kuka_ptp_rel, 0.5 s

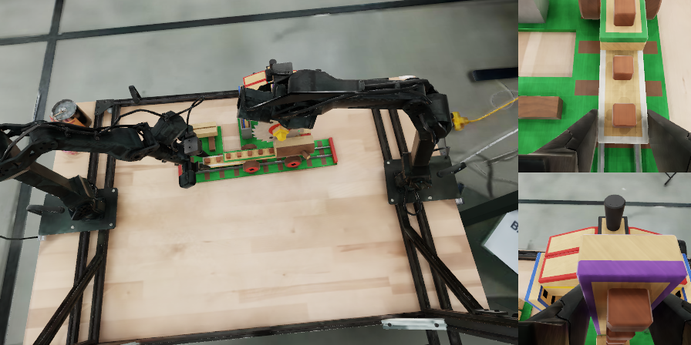R joints -9 109 108 -74 51 72, 194 -90 263, 79 4 -62, 5 -100 0, 31. L joints 27 89 35 1 14 19, 112 128 48, 3 -64 -77, -100 -4 0, 32. Camera -261 -15 890, 36 -2 -93, -9 -100 -2

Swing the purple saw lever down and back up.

R: GRIP(0.0)
L: PTP_REL {A1 4.53, A2 -9.35, A3 -5.83, A4 -7.13, A5 1.86, A6 4.57}
L: GRIP(25.3)
